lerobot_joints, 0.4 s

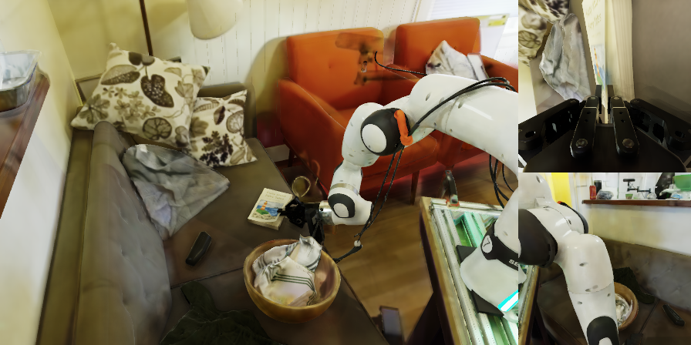R joints -44 91 -5 -77 143 117 -70, 518 -417 -244, 92 -19 -35, -32 19 -93, 7. Camera 408 522 678, 16 -77 -61, -98 -20 0
{"j1.pos": -44.4, "j2.pos": 91.2, "j3.pos": -4.6, "j4.pos": -77.4, "j5.pos": 143.1, "j6.pos": 117.2, "j7.pos": -70.5, "grip.pos": 8}

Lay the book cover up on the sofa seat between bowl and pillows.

{"j1.pos": -44.8, "j2.pos": 89.8, "j3.pos": -4.8, "j4.pos": -80.5, "j5.pos": 142.8, "j6.pos": 116.3, "j7.pos": -71.3, "grip.pos": 24}
